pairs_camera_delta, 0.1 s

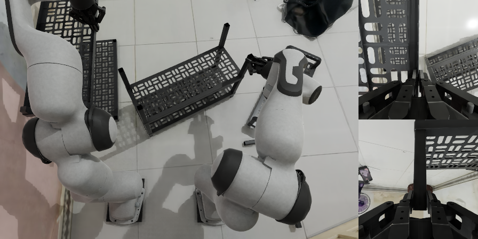R 317 -260 974, -41 -55 73, -89 43 -17, 21. L -317 -347 829, 0 36 93, 100 -7 3, 4. Camera 1190, 1 -35 -94

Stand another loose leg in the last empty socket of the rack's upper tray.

R: position x=+0 y=+3 z=+2 rotation rx=-0.4 ry=+0.2 rz=-0.1 grip=-21 | L: position x=+0 y=+0 z=+0 grip=-4
